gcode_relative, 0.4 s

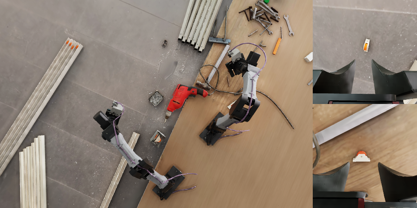R 162 -599 58, 43 -17 -89, -25 -97 7, 70. L 532 156 95, 34 -24 -91, -90 -35 -25, 37. Camera 340 -57 1449, 3 -3 -100, -75 -66 0

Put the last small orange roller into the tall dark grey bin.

T1 G91 G1 X0.0 Y0.0 Z0.0 A0.0 B0.0 C0.0 S70.6
T2 G91 G1 X6.3 Y1.6 Z-22.4 A0.8 B0.0 C-3.4 S36.0
